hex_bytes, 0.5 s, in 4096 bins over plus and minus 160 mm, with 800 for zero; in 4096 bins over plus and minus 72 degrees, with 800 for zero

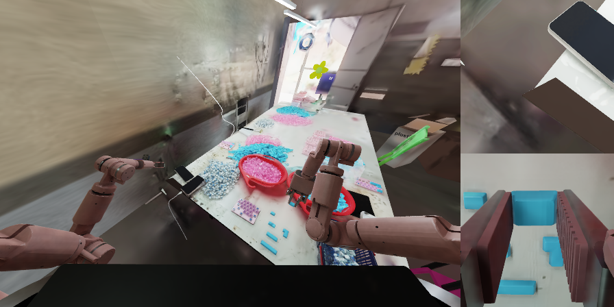R 304 570 355, 0 100 0, 82 0 -57, 22. L -441 524 573, -2 69 73, 100 0 2, 81. Base. Camera 704, 0 61 80, 100 0 0

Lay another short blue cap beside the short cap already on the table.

688755C138017FB831C7680080080080080080000D800800800
